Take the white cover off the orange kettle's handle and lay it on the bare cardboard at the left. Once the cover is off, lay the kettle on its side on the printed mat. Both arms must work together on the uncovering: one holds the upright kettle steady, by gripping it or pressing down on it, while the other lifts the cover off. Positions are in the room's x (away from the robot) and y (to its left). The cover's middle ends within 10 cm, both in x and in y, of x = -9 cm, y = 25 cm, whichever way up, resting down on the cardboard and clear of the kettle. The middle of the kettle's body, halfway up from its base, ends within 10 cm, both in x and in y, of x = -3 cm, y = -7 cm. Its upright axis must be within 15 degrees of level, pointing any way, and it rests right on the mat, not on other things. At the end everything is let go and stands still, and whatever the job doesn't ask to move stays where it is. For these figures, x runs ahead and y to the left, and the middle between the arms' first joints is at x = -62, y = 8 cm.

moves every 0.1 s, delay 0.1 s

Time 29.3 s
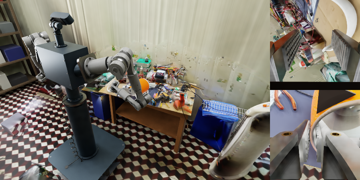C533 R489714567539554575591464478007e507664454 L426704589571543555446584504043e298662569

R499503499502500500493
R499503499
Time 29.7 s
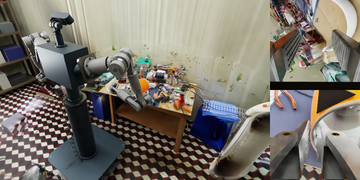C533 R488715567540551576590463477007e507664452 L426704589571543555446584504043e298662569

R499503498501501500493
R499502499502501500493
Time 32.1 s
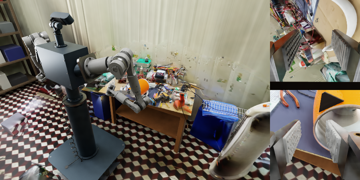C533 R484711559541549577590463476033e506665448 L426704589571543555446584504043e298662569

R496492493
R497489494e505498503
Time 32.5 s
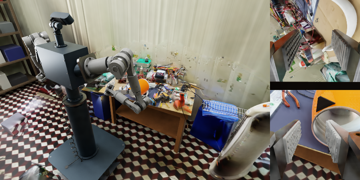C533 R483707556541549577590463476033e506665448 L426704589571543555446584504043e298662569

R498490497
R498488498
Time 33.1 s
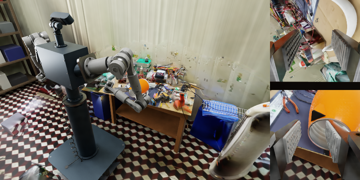C533 R481700554541549577590463476033e508664450 L426704589571543555446584504043e298662569

hold
hold
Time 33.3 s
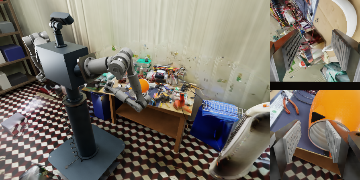C533 R482700554541549577589462476033e508664451 L426704589571543555446584504043e298662569

hold
hold
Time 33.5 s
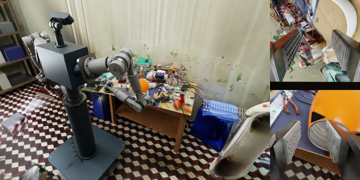C533 R482700554541549577589462476033e508664451 L426704589571543555446584504043e298662569

hold
hold
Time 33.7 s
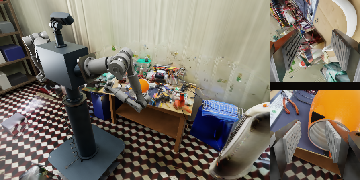C533 R482700554541549577589462476033e508664451 L426704589571543555446584504043e298662569

hold
hold
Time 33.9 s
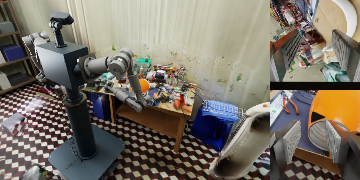C533 R482700554541549577589462476033e508664451 L426704589571543555446584504043e298662569

hold
hold
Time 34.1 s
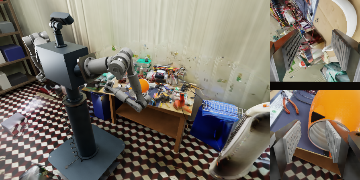C533 R482700554541549577589462476033e508664451 L426704589571543555446584504043e298662569

hold
hold
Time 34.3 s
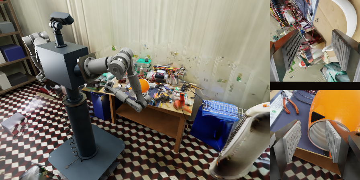C533 R482700554541549577589462476033e508664451 L426704589571543555446584504043e298662569

done
